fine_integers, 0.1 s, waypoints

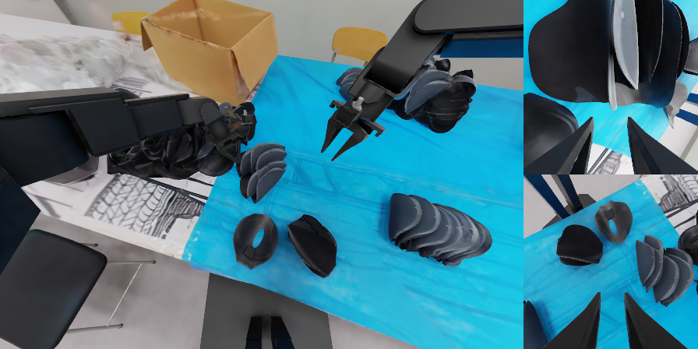R 447 -125 264, -34 40 -85, 73 68 2, 26. L 548 108 99, -33 -38 -87, -78 -41 47, 37. Base. Camera 216 25 569, 50 0 -87, 0 -100 0
44700,-12467,26379,-10418,-24114,-3226,2553,54818,10842,9932,22793,-13042,-1367,3723,0,0,0

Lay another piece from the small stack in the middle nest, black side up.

44683,-12492,26357,-10423,-24116,-3238,2496,54770,10726,9918,22791,-13029,-1340,3830,11,-2,-9
